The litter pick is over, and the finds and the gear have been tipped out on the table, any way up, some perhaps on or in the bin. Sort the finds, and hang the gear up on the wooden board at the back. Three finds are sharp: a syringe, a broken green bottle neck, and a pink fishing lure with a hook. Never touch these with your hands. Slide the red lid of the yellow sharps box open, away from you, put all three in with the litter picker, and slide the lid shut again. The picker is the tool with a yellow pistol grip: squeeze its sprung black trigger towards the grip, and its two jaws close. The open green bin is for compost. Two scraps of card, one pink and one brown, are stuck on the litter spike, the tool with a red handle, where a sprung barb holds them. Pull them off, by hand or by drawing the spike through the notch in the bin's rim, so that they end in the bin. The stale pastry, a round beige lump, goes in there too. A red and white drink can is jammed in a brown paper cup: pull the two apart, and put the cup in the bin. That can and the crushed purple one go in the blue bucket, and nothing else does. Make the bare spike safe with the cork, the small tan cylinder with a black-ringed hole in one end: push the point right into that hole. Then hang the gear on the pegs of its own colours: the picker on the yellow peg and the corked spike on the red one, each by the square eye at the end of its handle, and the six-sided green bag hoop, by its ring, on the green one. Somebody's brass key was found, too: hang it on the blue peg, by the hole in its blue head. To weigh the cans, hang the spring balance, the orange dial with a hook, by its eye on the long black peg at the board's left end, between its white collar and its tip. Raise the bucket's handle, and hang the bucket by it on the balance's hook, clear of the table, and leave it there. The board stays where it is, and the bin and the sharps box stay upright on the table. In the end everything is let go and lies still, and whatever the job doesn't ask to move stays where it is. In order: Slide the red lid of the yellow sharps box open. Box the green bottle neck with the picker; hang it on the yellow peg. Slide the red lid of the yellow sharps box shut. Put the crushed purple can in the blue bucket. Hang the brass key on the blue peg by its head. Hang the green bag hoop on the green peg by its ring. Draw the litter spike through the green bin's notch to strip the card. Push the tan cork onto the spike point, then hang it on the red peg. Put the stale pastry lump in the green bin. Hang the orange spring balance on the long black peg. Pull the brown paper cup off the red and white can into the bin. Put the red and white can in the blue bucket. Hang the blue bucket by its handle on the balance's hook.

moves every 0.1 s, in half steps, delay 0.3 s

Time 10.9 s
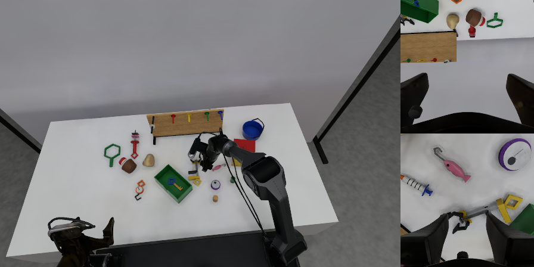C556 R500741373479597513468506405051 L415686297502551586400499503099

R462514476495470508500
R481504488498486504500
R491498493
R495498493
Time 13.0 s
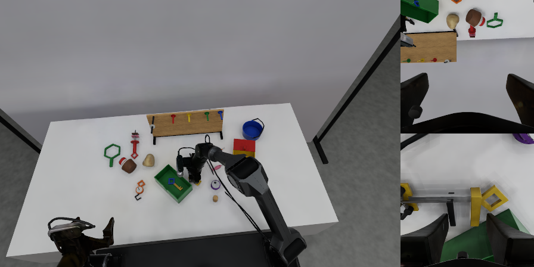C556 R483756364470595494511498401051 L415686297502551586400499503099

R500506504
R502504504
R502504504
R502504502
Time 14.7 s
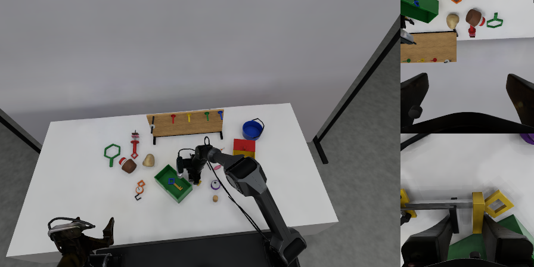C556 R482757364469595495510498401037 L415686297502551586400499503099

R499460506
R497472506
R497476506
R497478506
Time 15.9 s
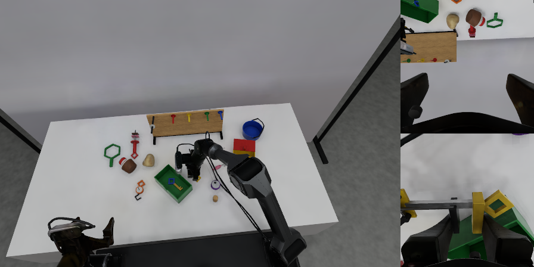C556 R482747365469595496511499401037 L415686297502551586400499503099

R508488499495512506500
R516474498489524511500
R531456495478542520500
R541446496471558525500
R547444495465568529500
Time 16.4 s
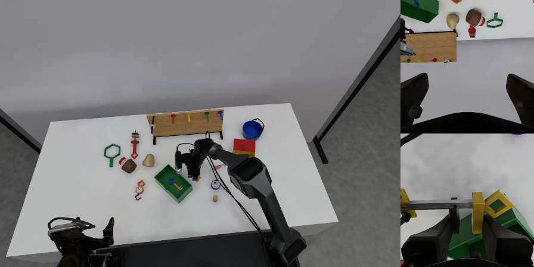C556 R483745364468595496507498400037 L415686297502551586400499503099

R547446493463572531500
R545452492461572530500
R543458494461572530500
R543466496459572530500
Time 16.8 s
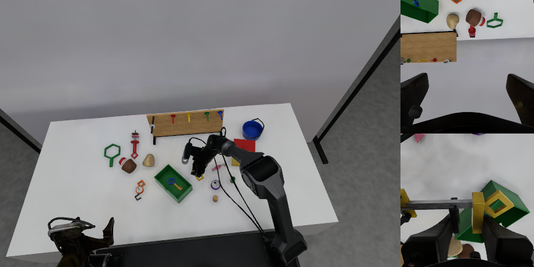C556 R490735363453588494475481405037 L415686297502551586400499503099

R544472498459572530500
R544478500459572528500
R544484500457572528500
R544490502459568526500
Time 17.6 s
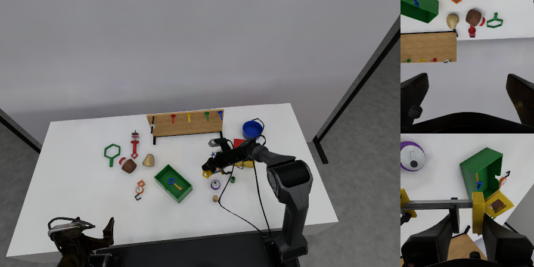C556 R504726360428569506434435464037 L415686297502551586400499503099

R510504505494514503500
R508504503496508502500
R508506503498506500500
R508506501
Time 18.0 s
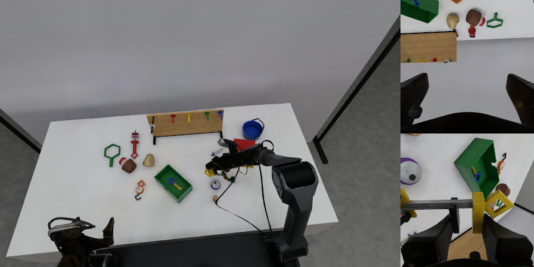C556 R506726360426566510433429479037 L415686297502551586400499503099

R508506501
R506504501
R504502502
hold
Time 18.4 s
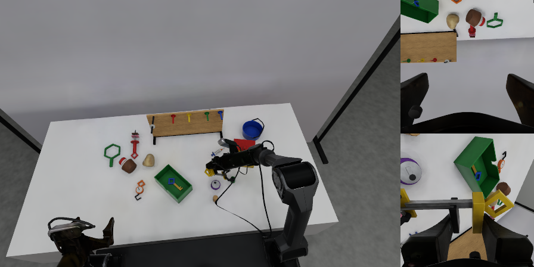C556 R507726360426566511433428481037 L415686297502551586400499503099

hold
hold
hold
R502508500
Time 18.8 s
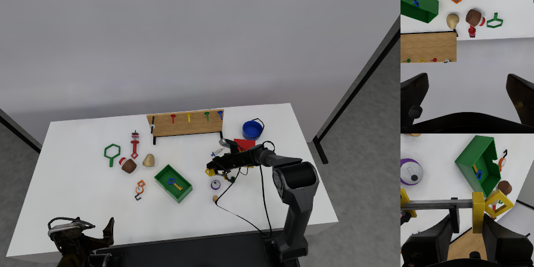C556 R507727360426566512433428482037 L415686297502551586400499503099

R504516502
R508528503
R510540501
R512546501
R512546501496502500500
R510542501
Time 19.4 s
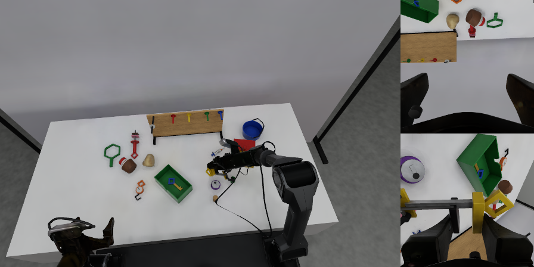C556 R508728361426566513433428481037 L415686297502551586400499503099

R510540499
R506532499
R504524498
R502516496
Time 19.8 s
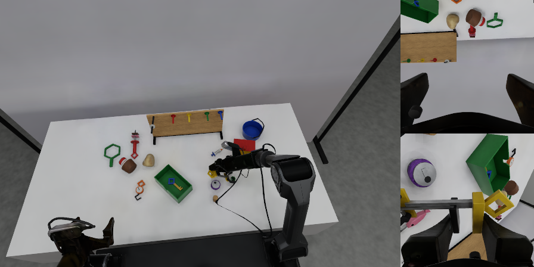C556 R510734361426566513433428482037 L415686297502551586400499503099

R500512496
R500512496
R500512496
R500510496
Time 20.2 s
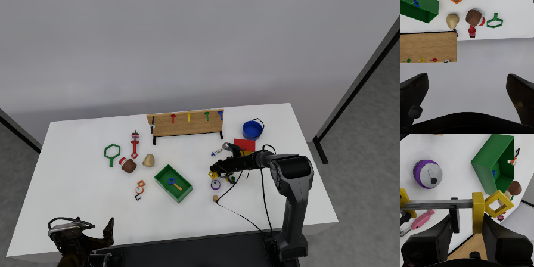C556 R511736362426566514432428482037 L415686297502551586400499503099

R500508496
R498504498
hold
hold
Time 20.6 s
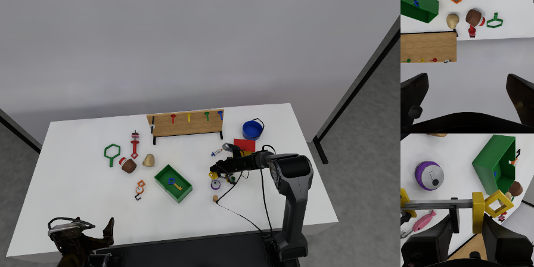C556 R511737361426566513432428483037 L415686297502551586400499503099

hold
hold
R498500500500500500490
hold
R498490500500500500485
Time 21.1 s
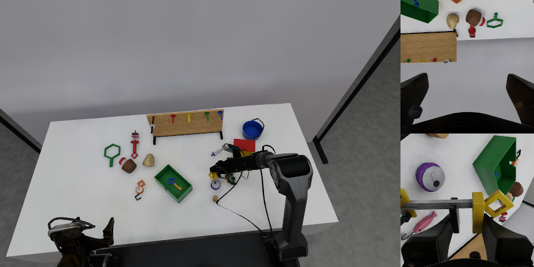C556 R511738361426567513432428483037 L415686297502551586400499503099

R498480500500500500485
R498462500500500500485
R498446500
R498438500
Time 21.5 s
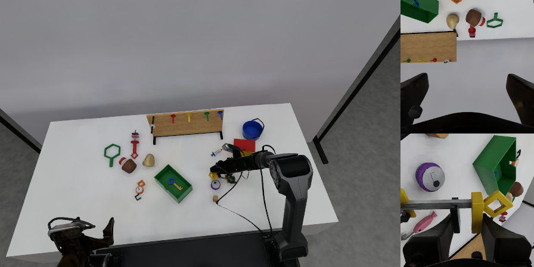C556 R511738361426567513432428485035 L415686297502551586400499503099

R496436500
R496446502
R496458500
R498472500
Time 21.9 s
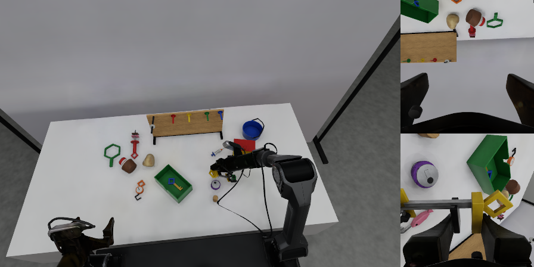C556 R511732361427567513432428485035 L415686297502551586400499503099

R498480500
R498484502
R498484504
R498484504
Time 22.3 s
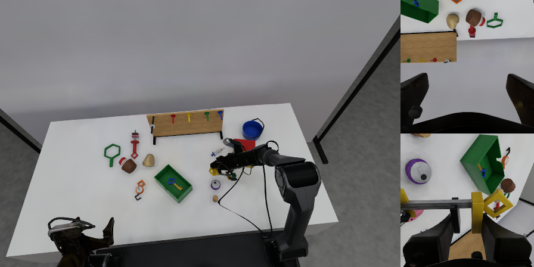C556 R511727361427567512432428485035 L415686297502551586400499503099

R498488502
R498492500
R500496500
hold
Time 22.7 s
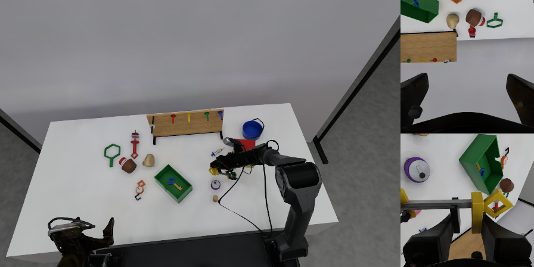C556 R511726361427567513432428484035 L415686297502551586400499503099

hold
hold
R512488519502508500490
R525474537504514500490
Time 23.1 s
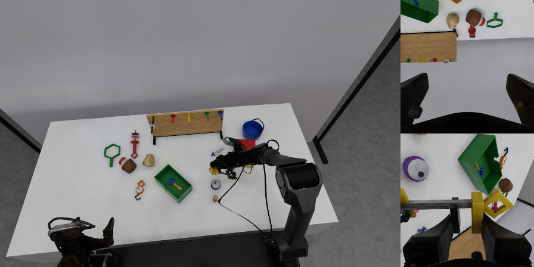C556 R511725361426567513432428483035 L415686297502551586400499503099

R550460565506524501490
R568454587506532499490
R583462600504536498490
R588474609500538498490
R590496607496538500490
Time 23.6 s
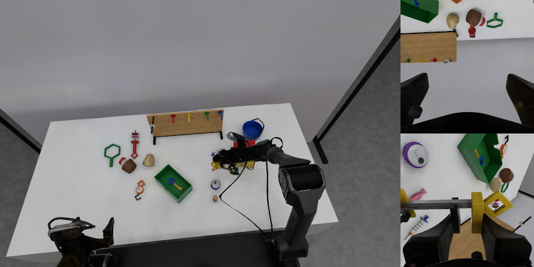C556 R515721367427566520432428487035 L415686297502551586400499503099

R586520603492538499490
R569534579490530499490
R553534557490522497490
R531526531494512497490
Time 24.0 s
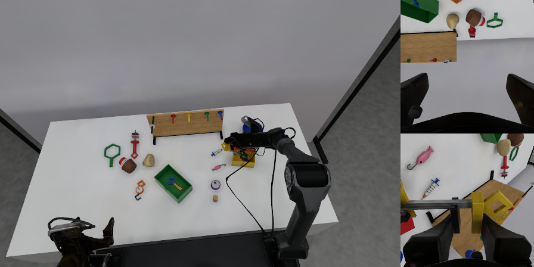C556 R528714385432565535431428499035 L415686297502551586400499503099

R519520516496508498490
R511516509
R509514509
R511514509
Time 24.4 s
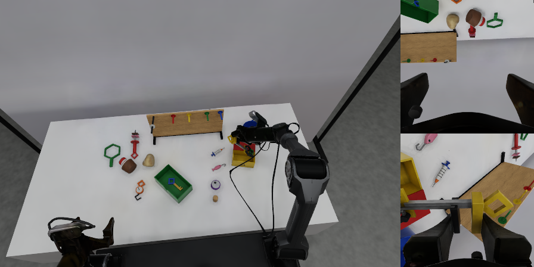C556 R534717393436566539431428509035 L415686297502551586400499503099

R511514509
R509512507
R506506505
R504502502
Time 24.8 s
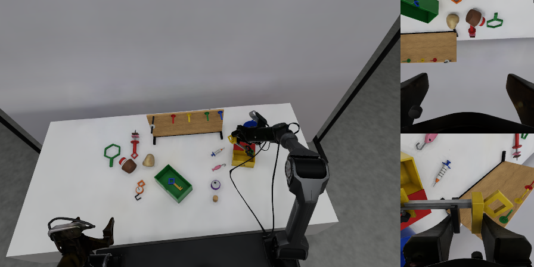C556 R535718393436567539431428510035 L415686297502551586400499503099

hold
hold
hold
hold
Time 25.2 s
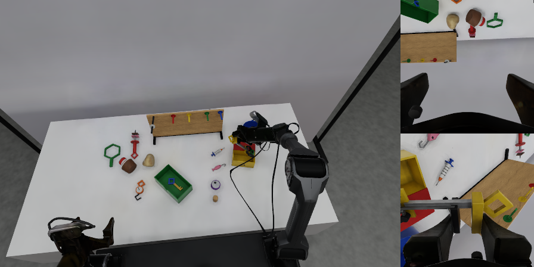C556 R536719394437567540431429511035 L415686297502551586400499503099

R500510498
R502520498
R502536498
R502546496
R500554496
R498556496
R498554498
R498550496
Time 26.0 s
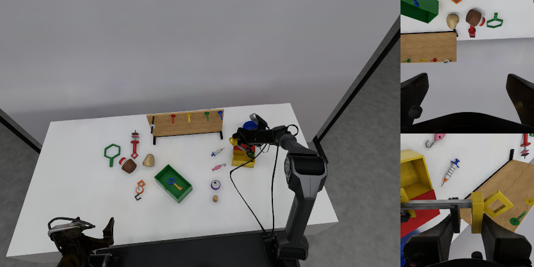C556 R537726394438568539430429511035 L415686297502551586400499503099

R496538496
R498526496
R496514496
R496506496
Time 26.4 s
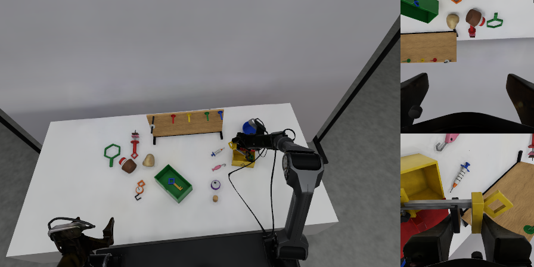C556 R537734394438568539430429511035 L415686297502551586400499503099

R496504496
R497504494
R497504494
R497502494
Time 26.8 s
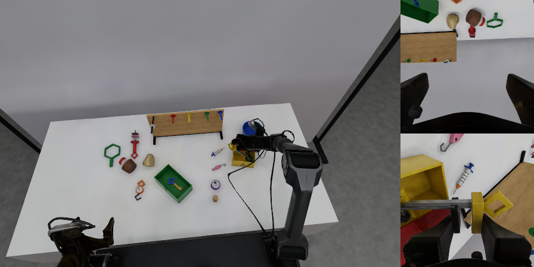C556 R537735394438568540430429511035 L415686297502551586400499503099

R496502496
hold
hold
hold
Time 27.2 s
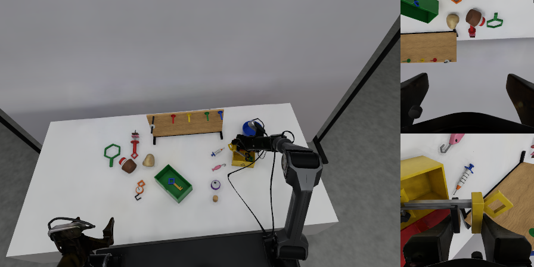C556 R537736394438567540430429511035 L415686297502551586400499503099

R498500498500498500509
hold
hold
hold
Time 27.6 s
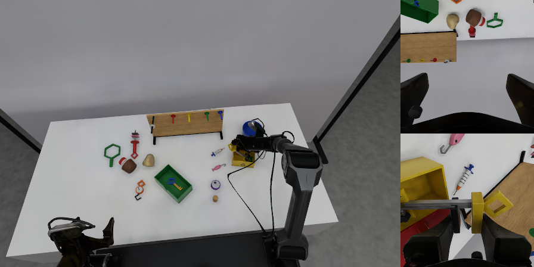C556 R537736394438567540431429511035 L415686297502551586400499503099

hold
hold
R498488500
R498474500
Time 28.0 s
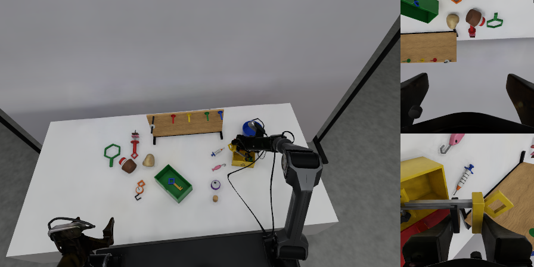C556 R537736394438567540430429511036 L415686297502551586400499503099

R498454500
R498432502
R492418501502498500500
R488414501504496500500
R464416495511482495500
R443420488513470489500
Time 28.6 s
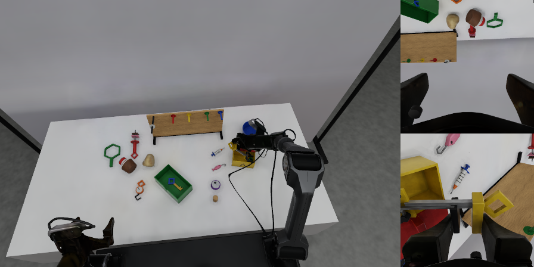C556 R537729393437568539430429512036 L415686297502551586400499503099

R406438479518450482500
R380456472518438476500
R371490467517432473500
R369522465513432471500
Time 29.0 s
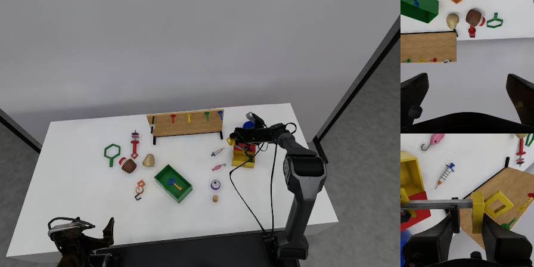C556 R529718392435569533427432498036 L415686297502551586400499503099

R379562466507436471500
R386584469505438470500
R402596474503446472500
R414598478503452474500
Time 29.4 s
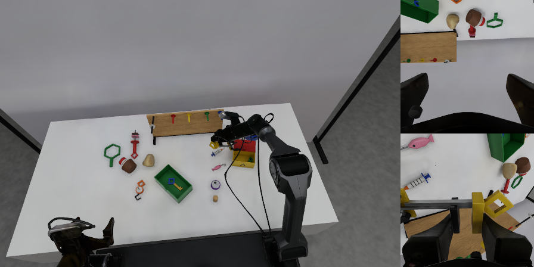C556 R507720387437576513426445462036 L415686297502551586400499503099

R437576486504466482500
R457554492503476488500
R480524500505488494500
R491504505504494496500
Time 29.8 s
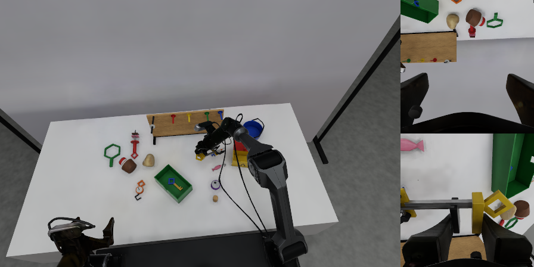C556 R492737382447585495433455441036 L415686297502551586400499503099

R497496508
R495494506
R496496504
R496496504
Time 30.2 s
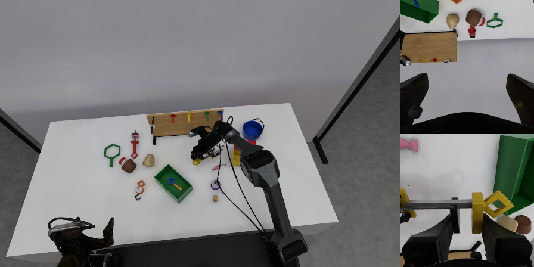C556 R490740381449586493435456438036 L415686297502551586400499503099

R497496506
R498496504
hold
hold
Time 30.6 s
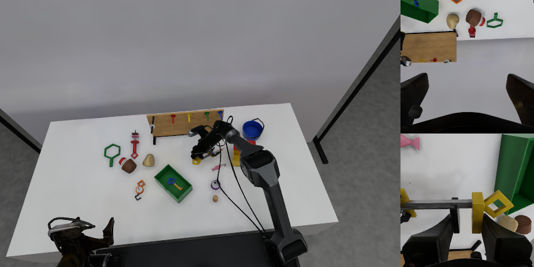C556 R490740382449586494435457437036 L415686297502551586400499503099

hold
R504506504
R507512507500502502500
R509522509
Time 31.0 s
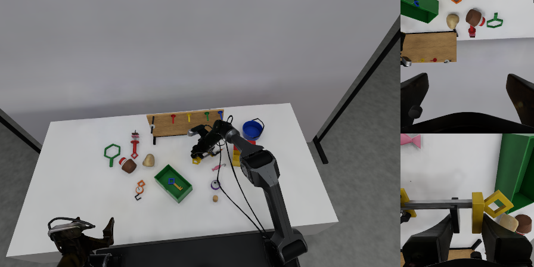C556 R490740382449586494435457437036 L415686297502551586400499503099

R509530511
R511532513502502502500
R513528515504504504500
R511518515504504504500
R509516513
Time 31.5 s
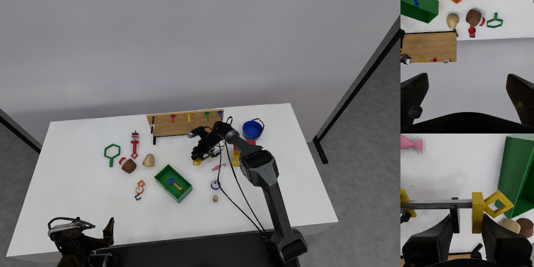C556 R490743382450586492435457437036 L415686297502551586400499503099

R511516509
R510516505
R510514505
R510514503
